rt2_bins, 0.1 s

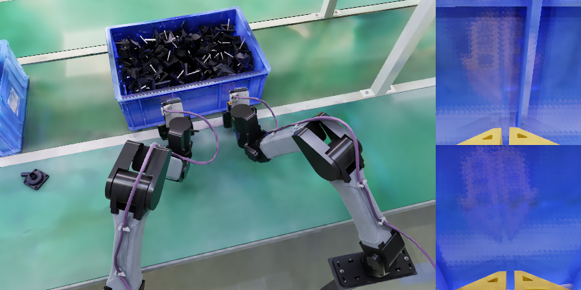R 557 -60 52, 97 -1 -24, -1 -100 1, 0. L 541 141 70, 98 5 -18, 5 -100 2, 0. Camera -132 127 909, 53 -10 -84, -19 -98 0

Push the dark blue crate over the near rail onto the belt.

0 137 125 132 128 125 127 255 131 128 129 128 127 128 255
